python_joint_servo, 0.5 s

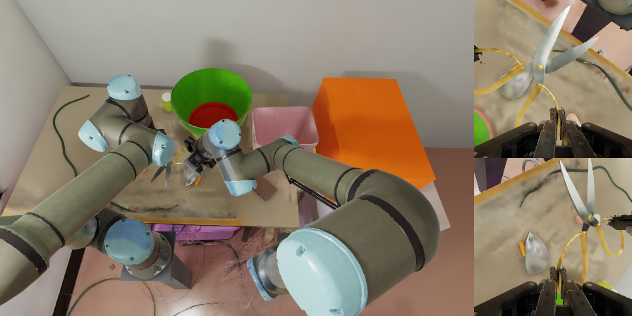R joints 118 -97 138 -159 -79 68, 309 117 224, 30 39 -87, 51 70 49, 7. L joints 66 -114 135 -112 -90 -54, 322 264 230, -1 1 -100, -51 86 1, 5. Camera -173 -14 1051, 50 -2 -87, 0 -100 2
right.servo_j([2.064, -1.684, 2.414, -2.775, -1.373, 1.185])
right.gripper.move(0.007)
left.servo_j([1.156, -1.984, 2.355, -1.947, -1.573, -0.942])
left.gripper.move(0.005)

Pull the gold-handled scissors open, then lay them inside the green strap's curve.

right.servo_j([2.091, -1.694, 2.428, -2.803, -1.414, 1.259])
right.gripper.move(0.000)
left.servo_j([1.159, -1.996, 2.362, -1.942, -1.573, -1.000])
left.gripper.move(0.000)
